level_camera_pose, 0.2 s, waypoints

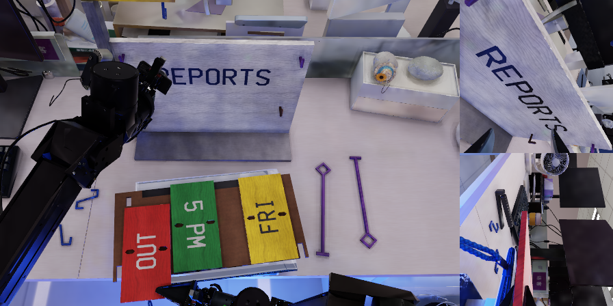R -108 779 141, -96 6 26, -6 -100 1, 5. L -118 550 458, 20 47 86, 51 -80 31, 41. Camera 899, 2 87 50, 100 -3 0
R473695285404506526494400501005 L470638364520547586551420531041

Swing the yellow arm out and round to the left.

R473693285404506527494400501000 L473622374520518596520403514040
